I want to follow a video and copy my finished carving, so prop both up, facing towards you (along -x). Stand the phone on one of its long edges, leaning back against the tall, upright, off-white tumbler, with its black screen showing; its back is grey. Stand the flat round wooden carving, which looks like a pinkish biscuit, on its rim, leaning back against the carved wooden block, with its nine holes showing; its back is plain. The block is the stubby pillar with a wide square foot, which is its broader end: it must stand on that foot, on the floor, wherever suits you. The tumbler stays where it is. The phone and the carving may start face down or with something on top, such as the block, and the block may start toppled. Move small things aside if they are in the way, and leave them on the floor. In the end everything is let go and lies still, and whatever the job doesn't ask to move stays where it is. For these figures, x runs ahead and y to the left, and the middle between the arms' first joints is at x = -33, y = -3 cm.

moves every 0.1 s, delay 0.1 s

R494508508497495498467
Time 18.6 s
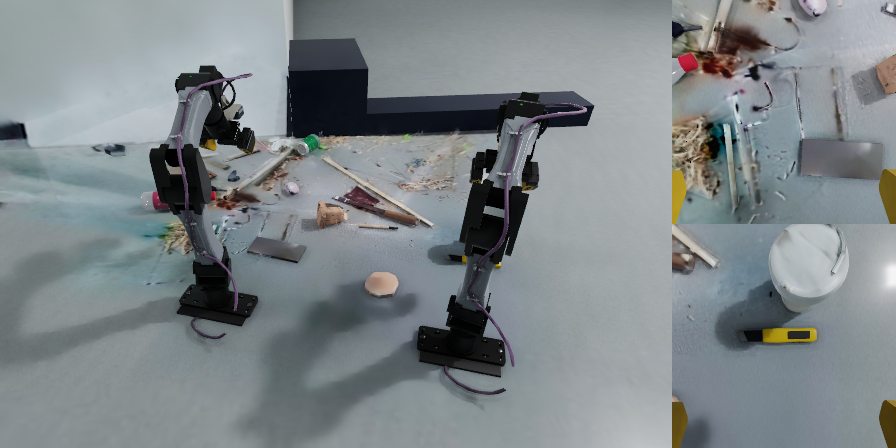C537 R600641477512590543597500475093 L428639522513587548597499476093

R488515516493490496467
R475530529487480492482
R467541538484472487500
R466548537482466482500
R469548533483464478500
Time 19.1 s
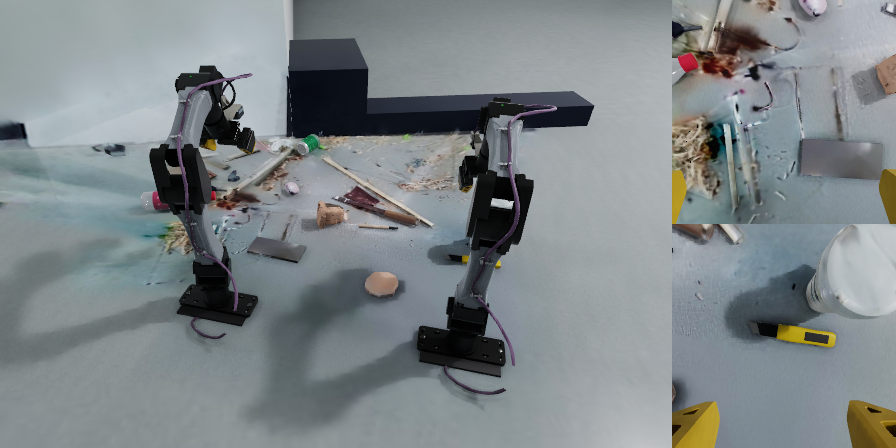C537 R590651485508594532600493498061 L428639522513587548597499476093

R478546526485463476500
R484545521486462476500
R495545515486461476500
R502545512485460476500
R513544507483458477500
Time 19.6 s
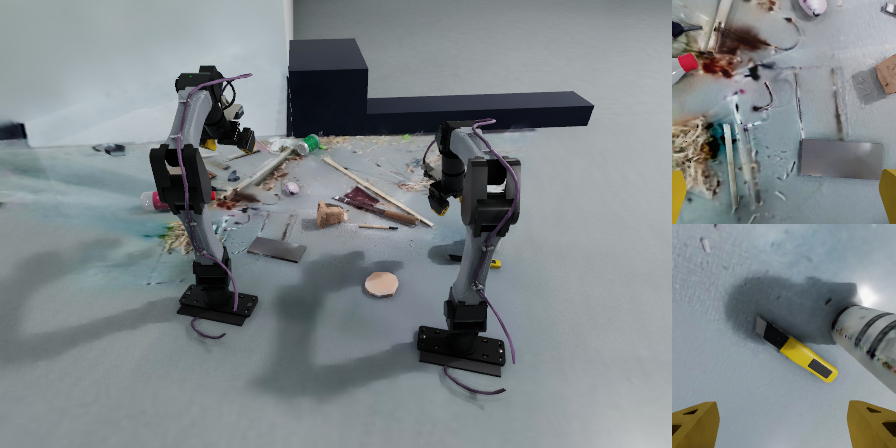C537 R579671493519597517585475547061 L428639522513587548597499476093

R520544503482457478500
R529542497480457480500
R535540492479458482500
R532531492481464486500
R530524492484471489500
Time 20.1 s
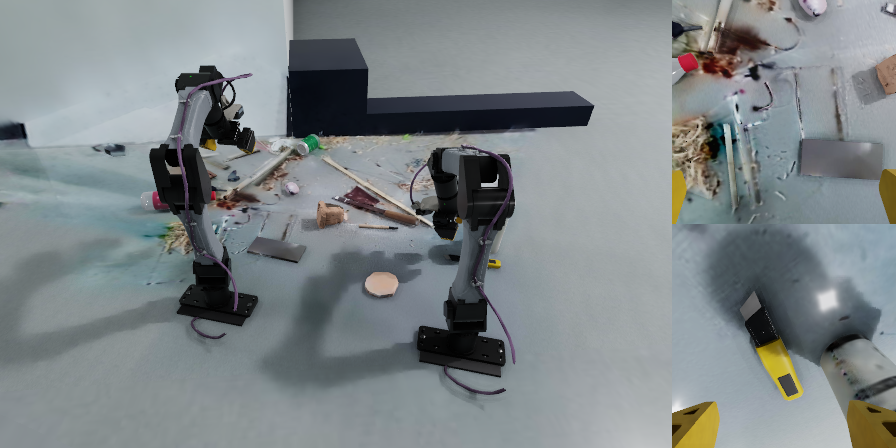C537 R585690492532594508545477586061 L428639522513587548597499476093

R519512496490480492500
R511506498493487494500
R507502498495493496500
R506502496496496497500
R505502495496497497500
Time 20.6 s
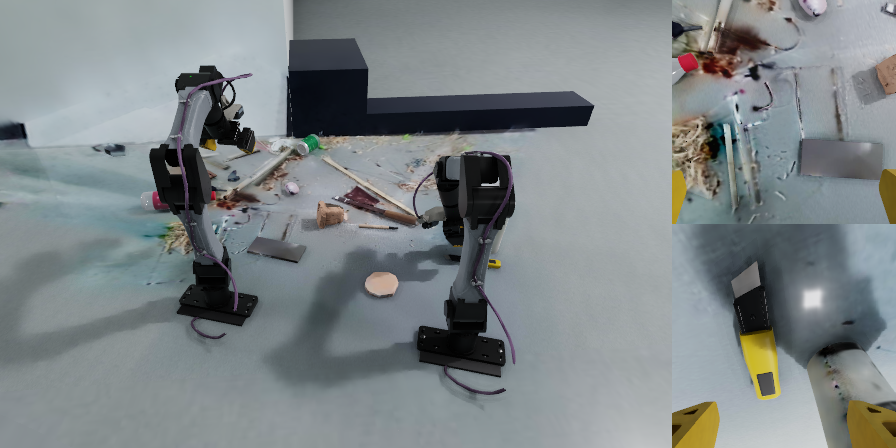C537 R590694493536593508526481595061 L428639522513587548597499476093

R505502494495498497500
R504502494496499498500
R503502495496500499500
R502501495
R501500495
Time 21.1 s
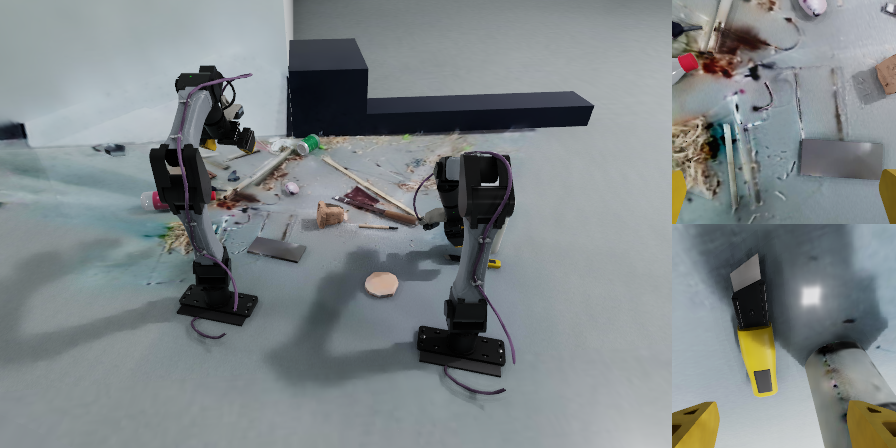C537 R591694492538592507524482596061 L428639522513587548597499476093

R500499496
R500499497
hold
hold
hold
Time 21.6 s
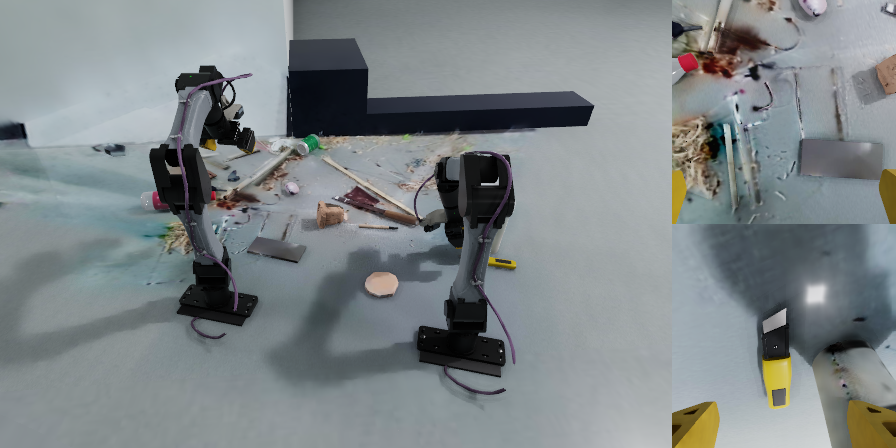C537 R592694491538592505524485596061 L428639522513587548597499476093

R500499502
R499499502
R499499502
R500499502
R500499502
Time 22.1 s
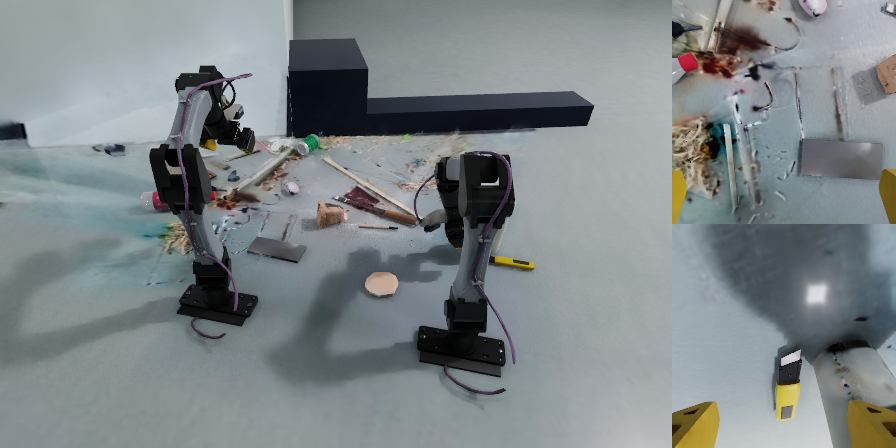C537 R592694491538592505524485596061 L428639522513587548597499476093

R500499502
R499499502
R500499502
R500499502
R500499502
R495493491503506501500
R489488480505513503500
R485481461508526506500
R484476444511536509500
R488481439511544511500
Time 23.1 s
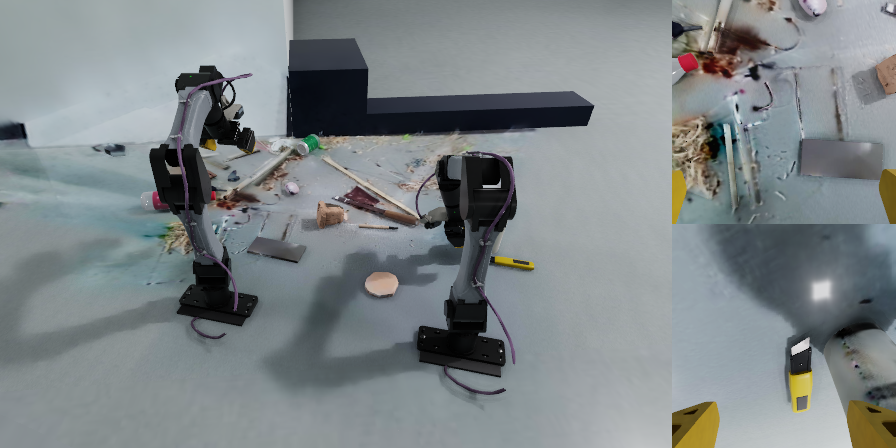C537 R591690486538593505538480591061 L428639522513587548597499476093

R493489442509549513500
R503499452507552513500
R511504458506554513500
R515506465507554513500
R516505470508553512500
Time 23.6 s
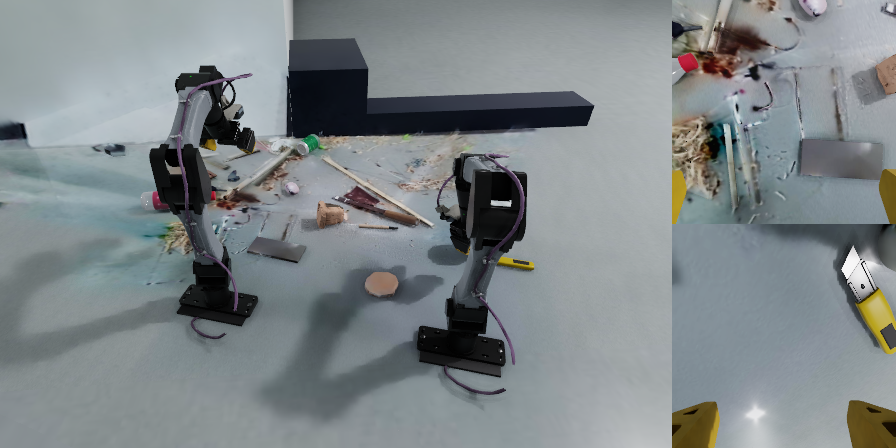C537 R595685470528596498583477551061 L428639522513587548597499476093

R516505473509552512500
R515505475509552512500
R513505475509551511500
R512504476510551511500
R510503477510551511500
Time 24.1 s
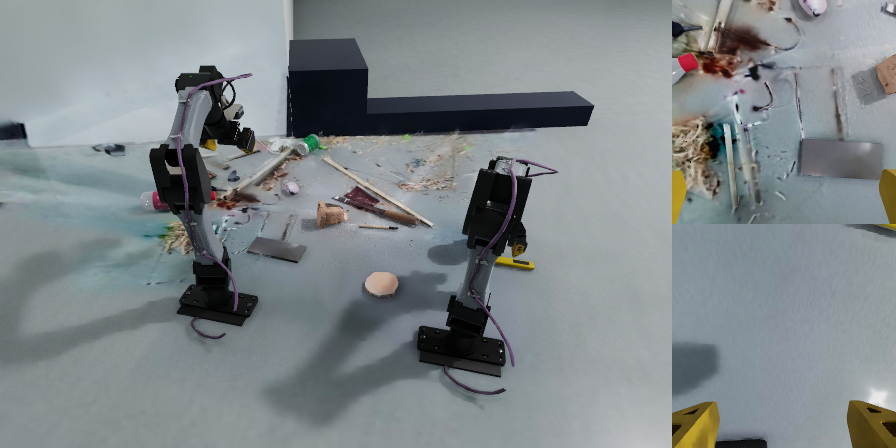C537 R607686461514599493598485485061 L428639522513587548597499476093

R510502478510551511500
R510502486510551511500
R512501495510551510500
R517500509510551510500
R524499522510551510500
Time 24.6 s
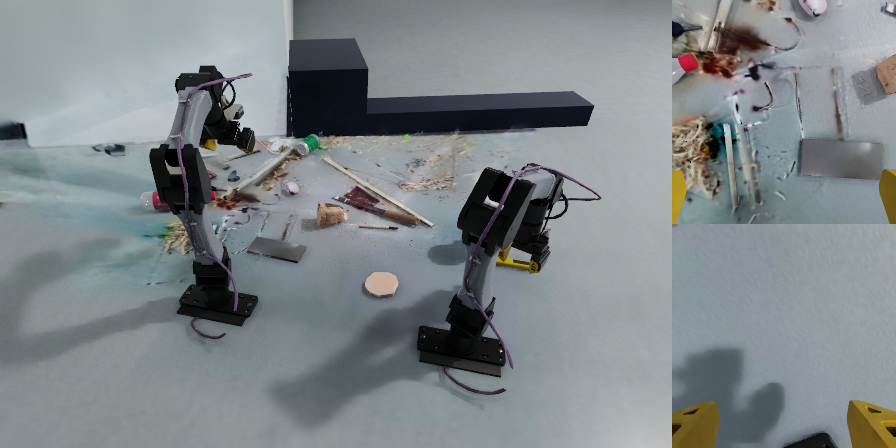C537 R615686453502600498569497427061 L428639522513587548597499476093

R531501538510552510500
R535504548510553510500
R536511560509553511500
R538516569508554511500
R531517562507546509500
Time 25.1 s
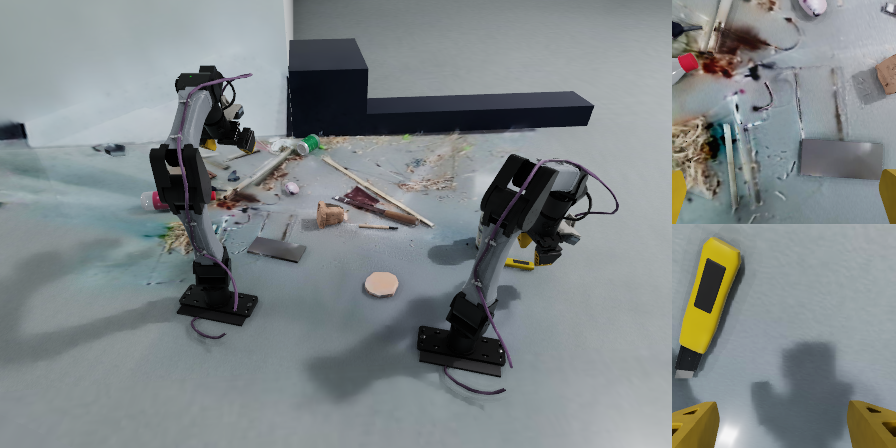C537 R629689467491599505513507401061 L428639522513587548597499476093

R522516553506538508500
R507508535506525505500
R500501524505514503500
R497498515505508502500
R497498512504504501500
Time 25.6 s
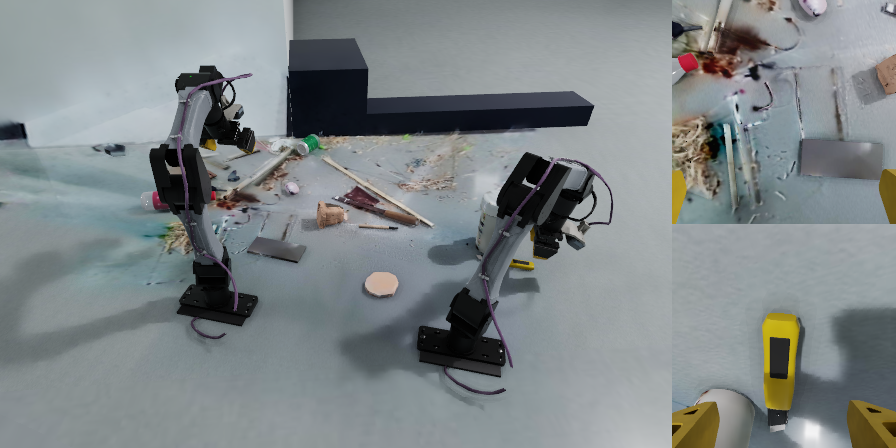C537 R637695479488599512476508403061 L428639522513587548597499476093

R497499511504502501500
R497499511504501501500
R497499510503500500500
R498499507
R500500504
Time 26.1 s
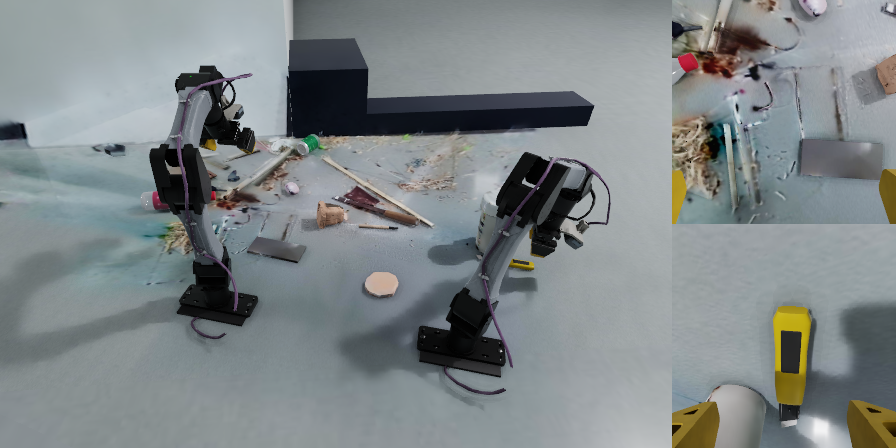C537 R636695482488598514473511404061 L428639522513587548597499476093

hold
hold
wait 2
R499510499498500502500
R497520499496500504500
R495534499494500506500
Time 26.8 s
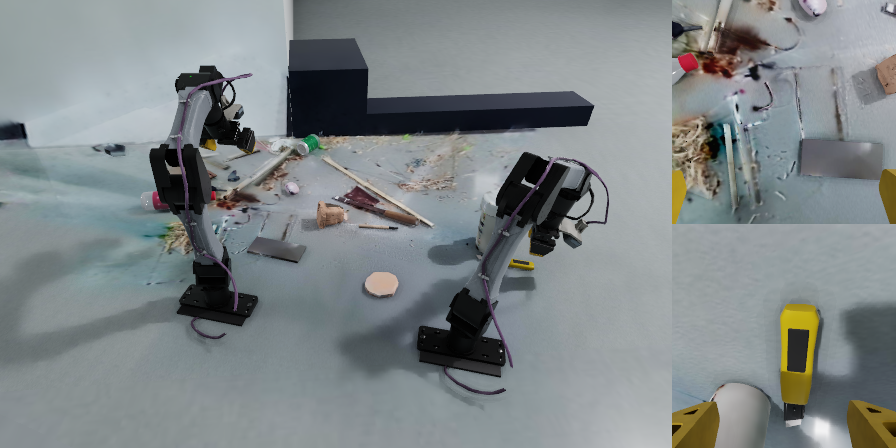C537 R636695483487598515473511404061 L428639522513587548597499476093

R493542499492500508500
R492538499493500507500
R491532498494500506500
R492524498495500504500
R492521497496500504500
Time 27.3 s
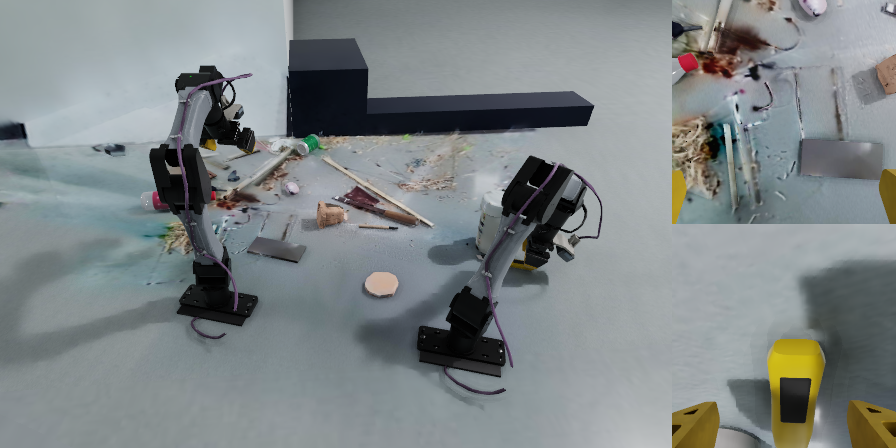C537 R635707483480598508473503404061 L428639522513587548597499476093

R492517495496500504500
R492513494496500504500
R492508494497500503500
R492506494497500503500
R492506494497500503500
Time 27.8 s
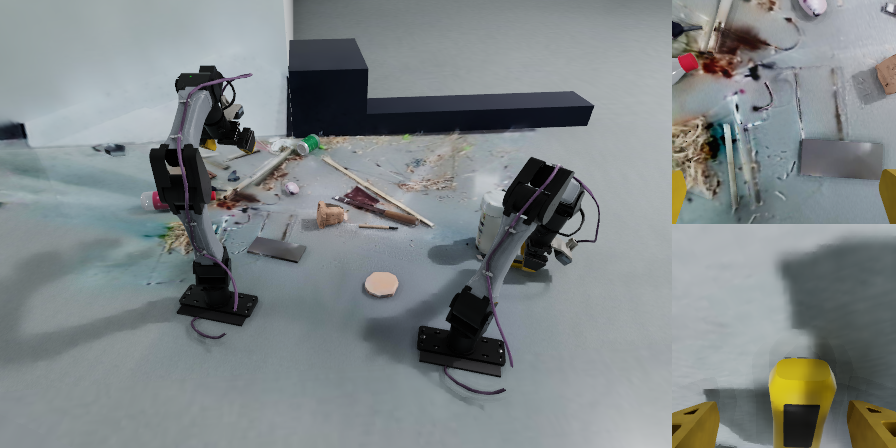C537 R635711484479598507473501404061 L428639522513587548597499476093

R492506494497500503500
R492506494497500503500
R492506494497500503500
R494505495498500502500
R496502496
R498500498
hold
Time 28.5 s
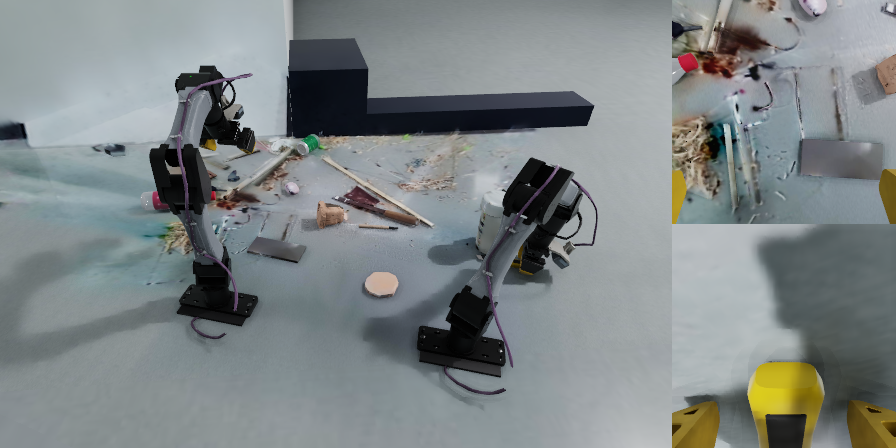C537 R633713483477597505473498404061 L428639522513587548597499476093

hold
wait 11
R500499500500500500460
R500499500500500500460
R500499500500500500460
R500499500500500500471
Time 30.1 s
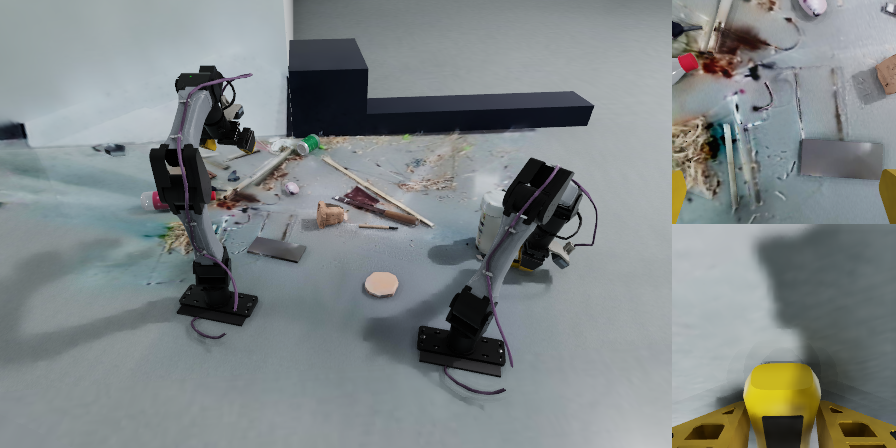C537 R633713483477597505473498404029 L428639522513587548597499476093

R500499500500500500472
R500499500500500500472
R500489499
R500479497
R497470479
R496462463
R492465448502500498490
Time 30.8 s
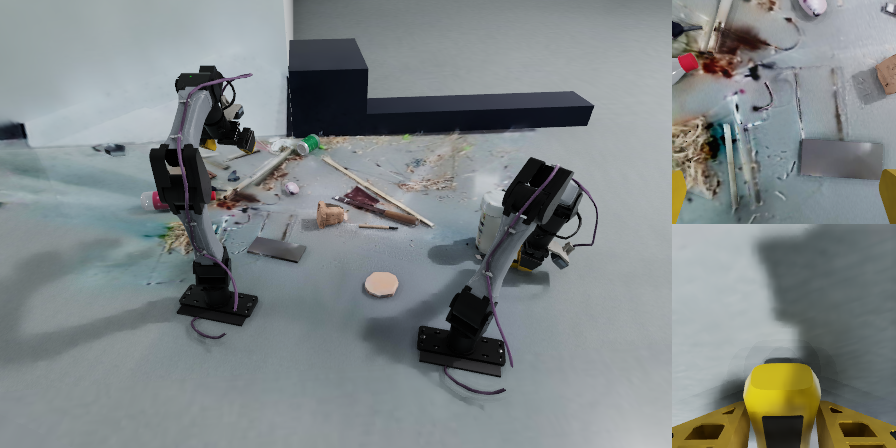C537 R631710480475597503473496404029 L428639522513587548597499476093

R488476436
R489496449
R491510466500496500490
R498510486501495498490
R505505495502496496490
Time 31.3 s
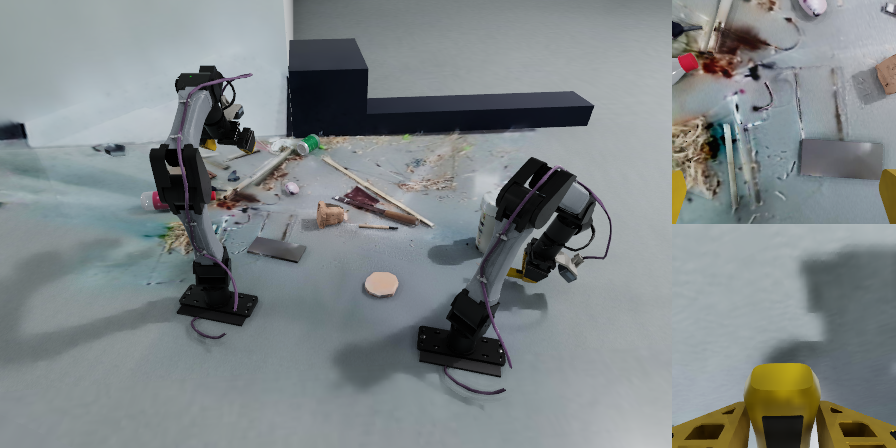C537 R625705461472596504469495405029 L428639522513587548597499476093

R511498502503497494490
R511497502503497494490
R510497501503497495490
R510497501502497495490
R508497501502498495490
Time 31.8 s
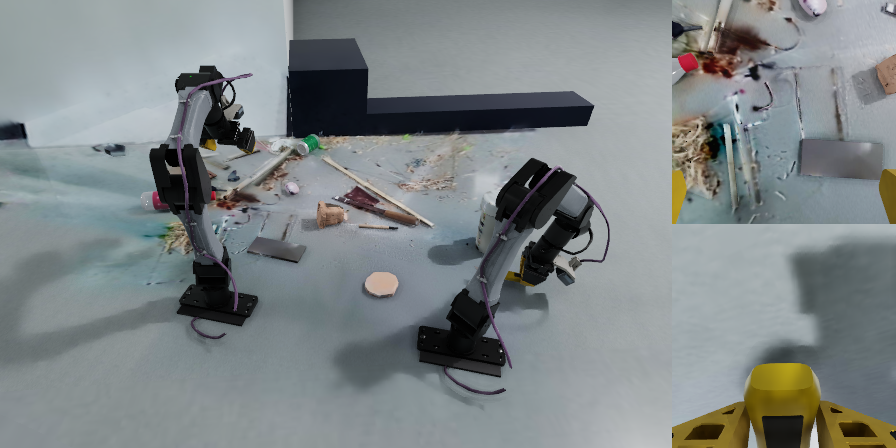C537 R625706461473596504472496404029 L428639522513587548597499476093

R507497500501499496490
R505498499
R503500498
R501501499
R500501499
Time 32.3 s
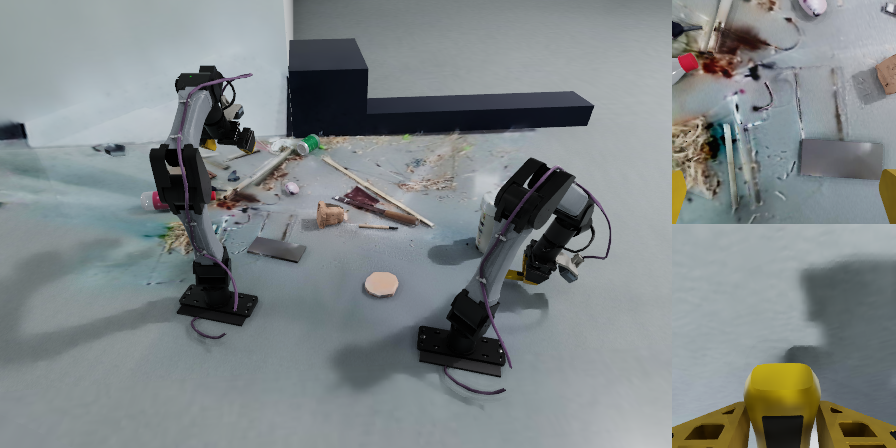C537 R627705461477597505473499404029 L428639522513587548597499476093

hold
hold
R499508500
R500516500
R499521499
R499524499
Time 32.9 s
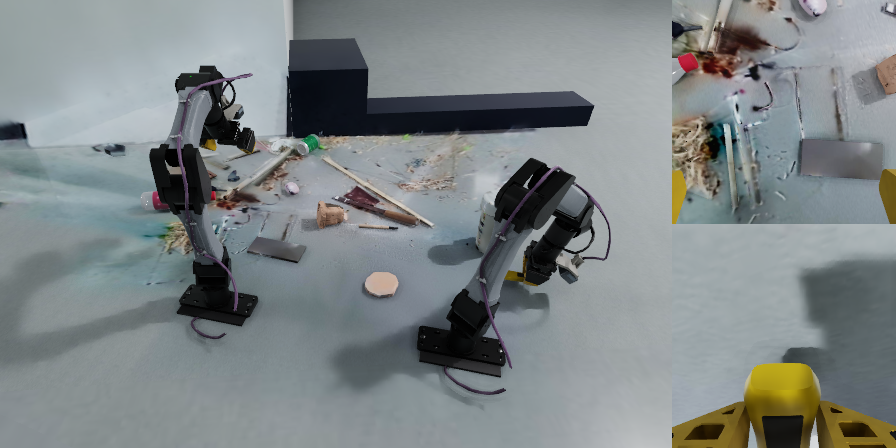C537 R627706461478597506473499404029 L428639522513587548597499476093

R499524500
R499524500
R499520499498500503490
R498516499498500503490
R497512498498500503490
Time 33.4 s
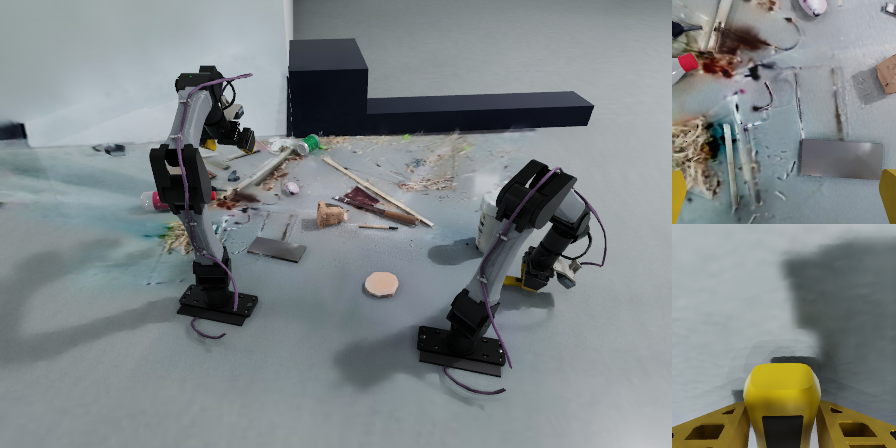C537 R628711461479598507473501404029 L428639522513587548597499476093

R497511498498500503490
R496511498498500503490
R496511497498500503490
R496509497498500503490
R497506498
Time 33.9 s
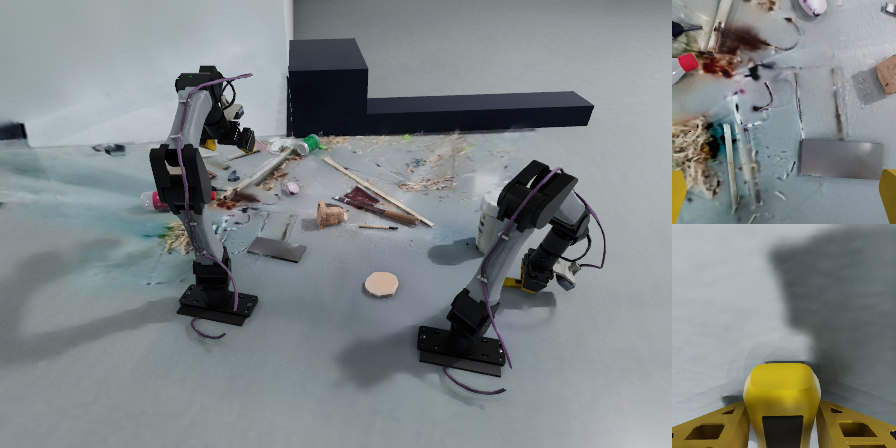C537 R628713461478597506473500404029 L428639522513587548597499476093

R497505498
R497505498
R498502498499500502532 L505507501499506502500
R498499499499500502532 L511515502498512505500
R498499499499500502527 L521529503497523509500
R497499497 L530539504498533513500
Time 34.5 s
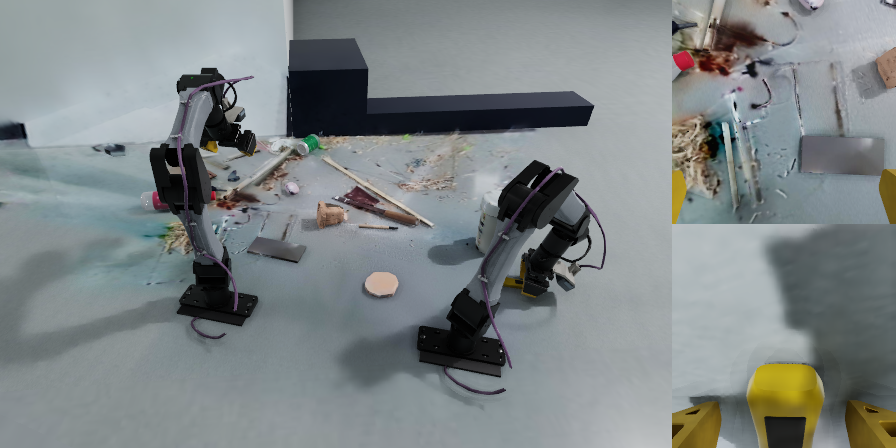C537 R628713462478597507473501404059 L429641521514588545596500471093

R499488497 L534546503499540516500
R500478496 L535548502500543517500
R502460496 L534548499501545517500
R506443498 L533548497502546516500
R484436499500487496485 L531548492502547516500
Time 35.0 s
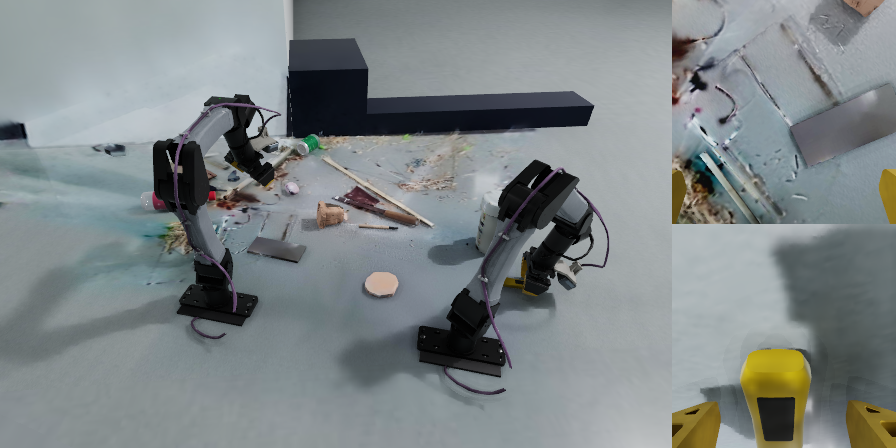C537 R628710461476597505473498404059 L443661518517594529569510428093

R457435497501474493485 L530548488503547515500
R433443490501462491492 L528548483502547514500
R420456486501455490500 L525549480502548514500
R427473480500453491500 L521546478502546513500
R438482479500453490500 L518545476502546512500
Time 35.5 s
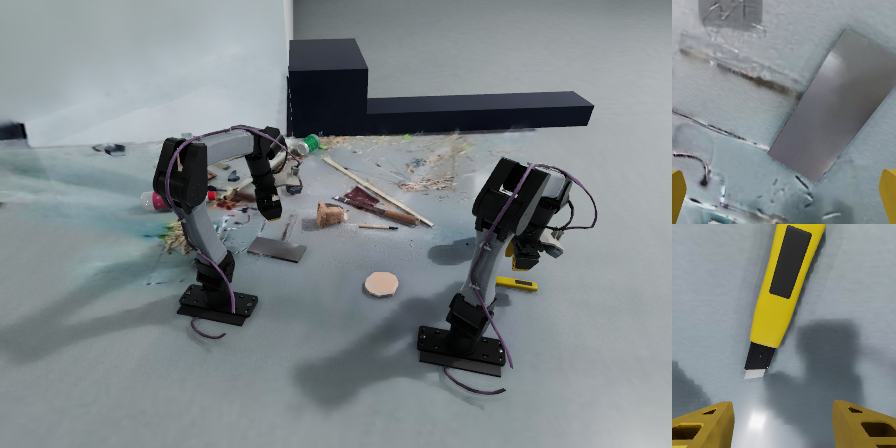C537 R611691461485599502509503400045 L455682509514598517515515402093

R454486488501453489500 L512535480502538509500
R462487496502452488500 L508527485501531507500
R470487508503452488500 L504515494502519505500
R474487514504453487500 L503508498502512503500
R476485524505453487500 L500504499501506502500
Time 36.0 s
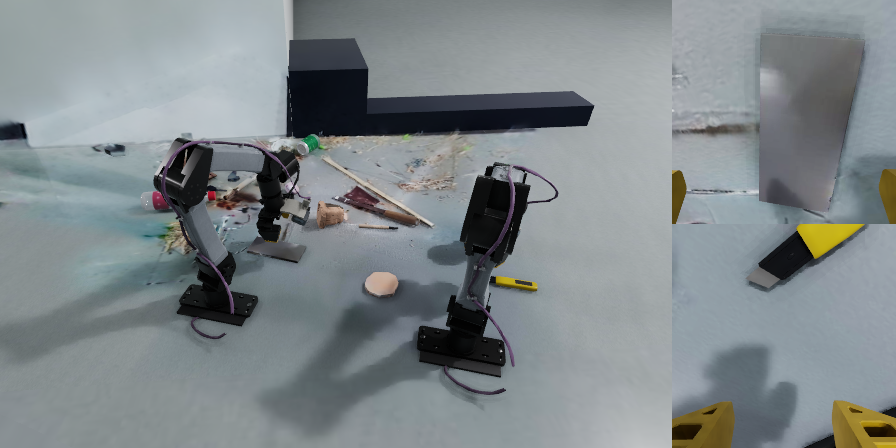C537 R593688459497600498566500425045 L459694502511599512475514404093

R478482534507453487500 L499503498500504502500
R476479545509454487500 L498503497499503502500
R475477556511455487500 L498503496499503502500
R478479552511463489500 L498503496499502502500
R481480543511470491500 L498502496
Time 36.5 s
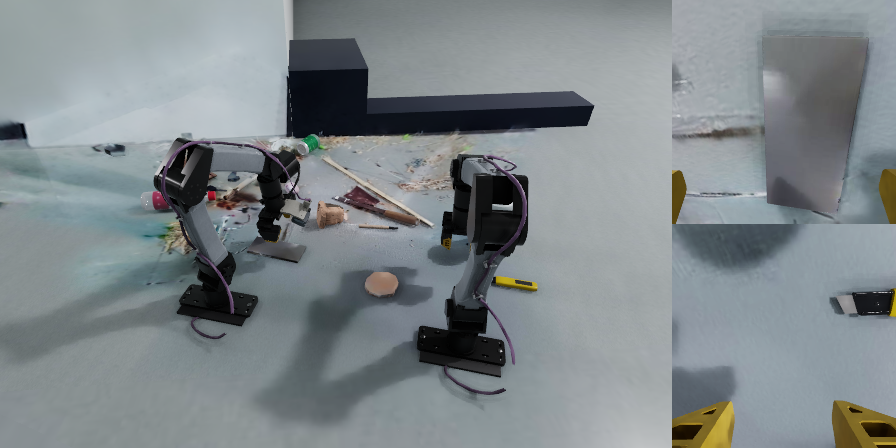C537 R581686471509600501597492476045 L460694503511599513472516405093

R491482529510482494500 L499501498
R496483521509490496500
R499485516508495497500
R499485515507497498500
R498486514507497498500
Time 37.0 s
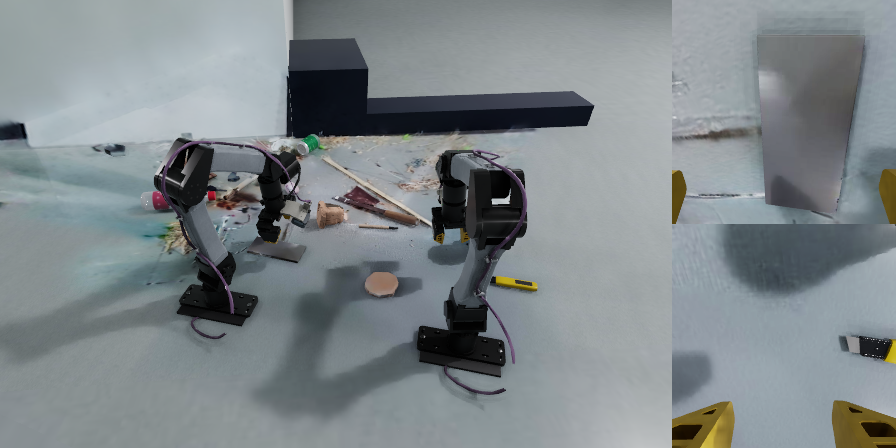C537 R578685476513599505599487494045 L459694502510599513471515406093

R498485514508498499500
R498488511507498499500
R499492506505499500500
R499494504503500500500
R500494502
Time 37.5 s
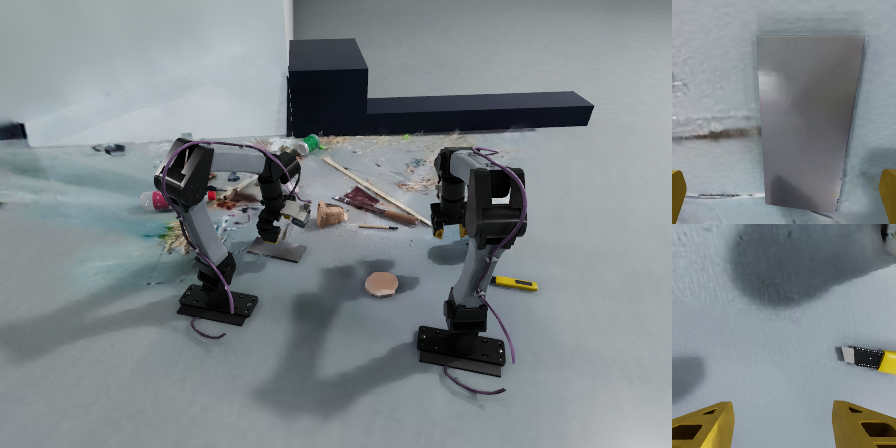C537 R578683479514599509599487496045 L460694502510599513471515406093

R500495502
R500497500
hold
hold
hold
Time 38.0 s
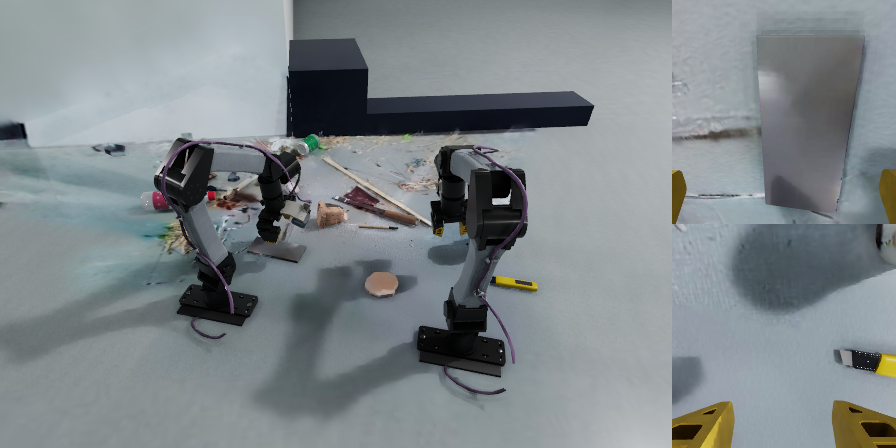C537 R577681480514598511599487495045 L460695502510599513471515406093

hold
L500510499498500502500
L499521497496500503500
L499534496493500505500
L498542496493500505500
L500536499494500504500
L501528501497500502500
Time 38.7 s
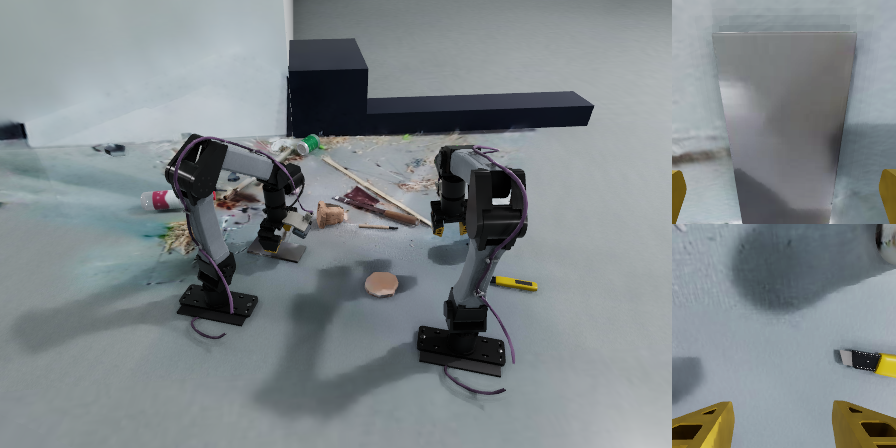C537 R577681480514598512599487495045 L459703500504600504469506405093

L503520504498500501500
L503519503498500501500
L501514501
L501508501
L501502501
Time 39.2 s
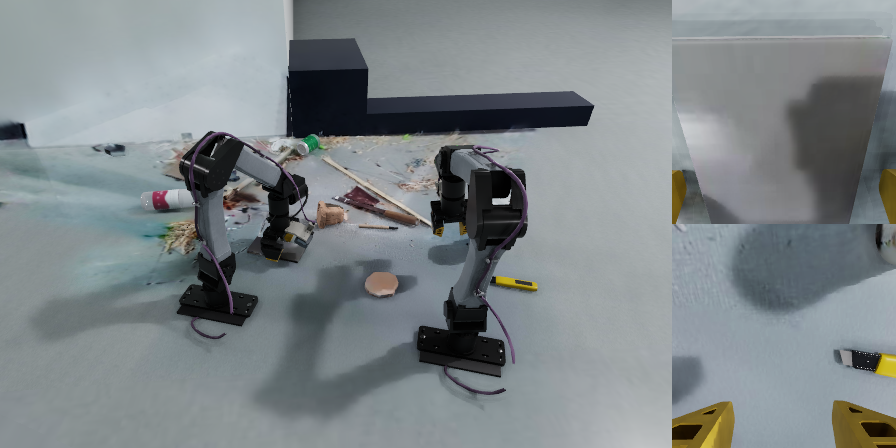C537 R577681480514598512599487495045 L459713501500600498469498405093

L501502500
L500502499
hold
L500502499
hold
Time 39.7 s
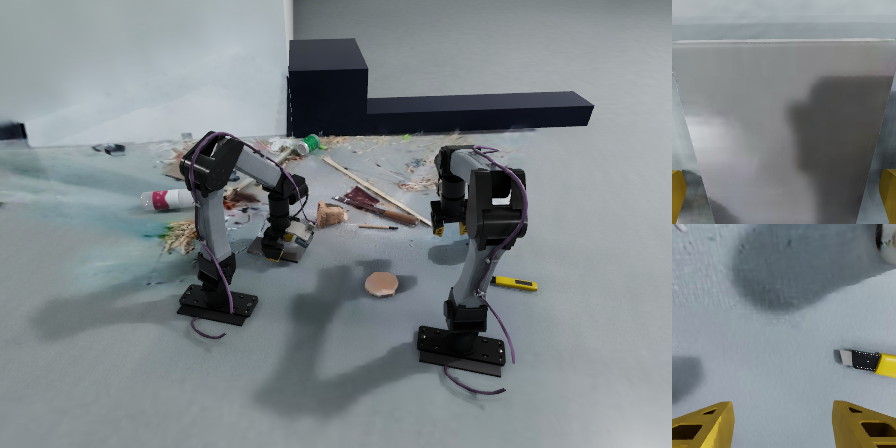C537 R577681480514598512599487495045 L459713501500600499469499405093

hold
hold
L500500499500500500461
L500500499500500500461
L500500499500500500479
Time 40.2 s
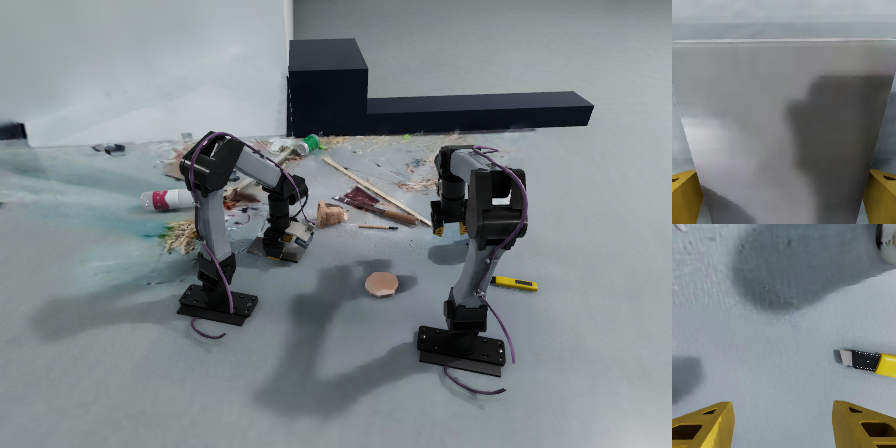C537 R577681480514598512599487495045 L459713501500600499469499405075

L500500499500500500482
L500500499500500500482
L500500499500500500482
R493497499501494498500 L500487500
R487493499502488497500 L501473500
R474486497503476494500 L521458500496491495490
R467480495504466491500 L542444501492482490490
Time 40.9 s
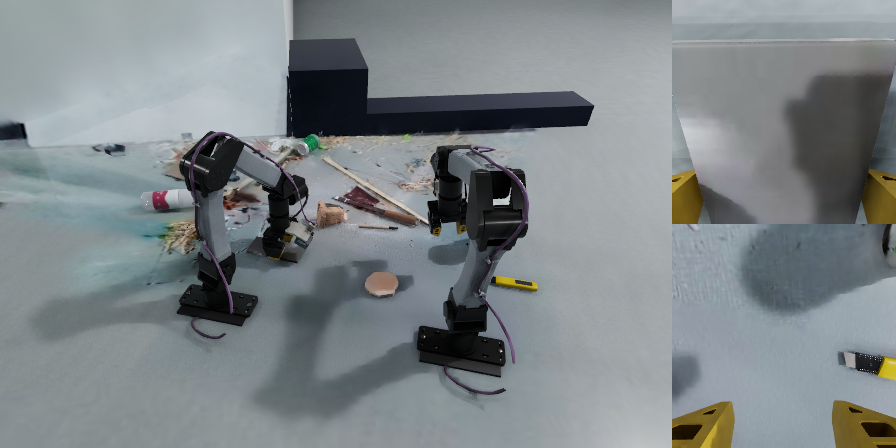C537 R574680480514598514599486501045 L459712500499600498469498405073

R462476492505459489500 L569447499486470486490
R463476487505456487500 L581460490478462485490
R466478482505455486500 L583476476468458489490
R468479480505455485500 L582480469463455491490
R470482478506455484500 L581475465461455494490
